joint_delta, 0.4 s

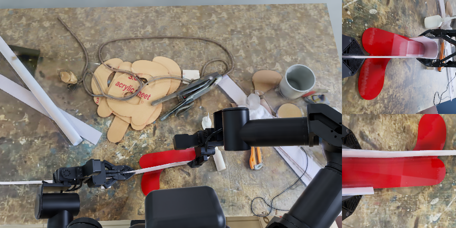R joints 78 -138 -62 -126 -62 46 18, 321 -49 26, -4 34 -94, 99 12 1, 64. L joints 30 23 18 -130 -6 13 -86, 254 170 37, 13 -81 -58, -99 -17 0, 3. Camera 66 7 1168, 35 1 -94, -1 -100 -1

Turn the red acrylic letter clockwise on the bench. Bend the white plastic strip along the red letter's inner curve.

R522502469490408539407459 L552490525475514502545497
